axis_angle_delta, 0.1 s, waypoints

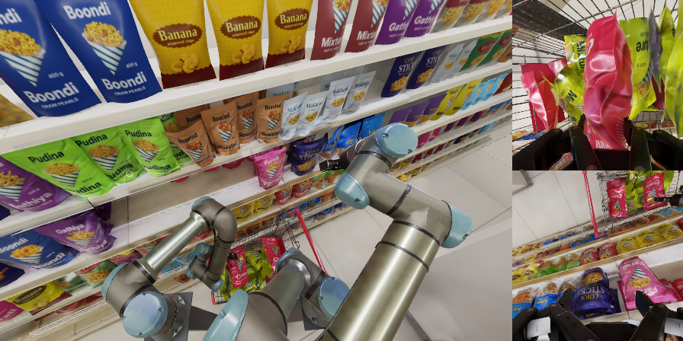R 373 -366 425, 48 0 -87, -1 100 0, 87. L 321 102 -423, 4 -50 -87, 3 87 -49, 52. Camera -61 -57 972, 63 -3 -77, -7 -100 -2

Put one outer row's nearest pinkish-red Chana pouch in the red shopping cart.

left position: 0.0 0.1 -0.6; gripper: 1.4
